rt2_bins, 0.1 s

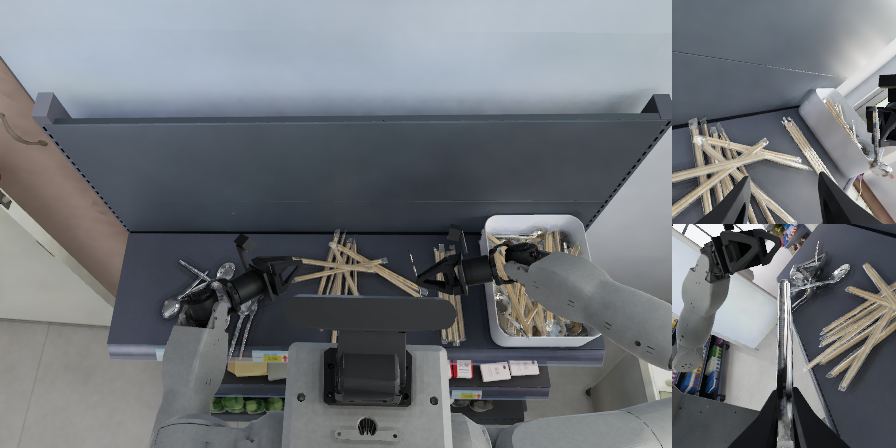R 408 -132 203, -8 95 -30, 64 -18 -75, 9. L 443 146 208, 58 -78 -22, -53 -57 63, 44. Camera -48 19 1330, 46 3 -89, 2 -100 -2

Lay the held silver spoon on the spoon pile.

0 130 139 130 137 129 122 255 127 125 130 122 129 120 127
